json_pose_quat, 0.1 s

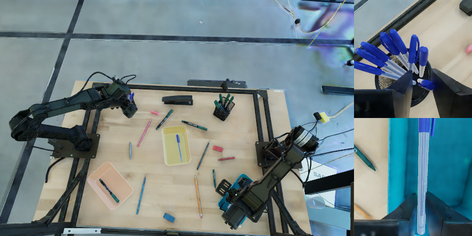R -230 -251 92, 5 1 -100, -59 -81 -4, 7. L 206 258 137, 53 -24 -82, -61 -77 -17, 18. Camera -298 -6 1039, 42 1 -91, 5 -100 1
{"right": {"position": [-0.230, -0.251, 0.092], "rotation": [0.015, -0.950, 0.310, -0.022], "gripper": 0.007}, "left": {"position": [0.206, 0.258, 0.137], "rotation": [0.020, 0.891, -0.337, 0.303], "gripper": 0.018}}

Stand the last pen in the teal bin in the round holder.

{"right": {"position": [-0.230, -0.251, 0.096], "rotation": [0.017, -0.993, 0.115, -0.028], "gripper": 0.000}, "left": {"position": [0.206, 0.257, 0.137], "rotation": [0.015, 0.891, -0.339, 0.301], "gripper": 0.023}}
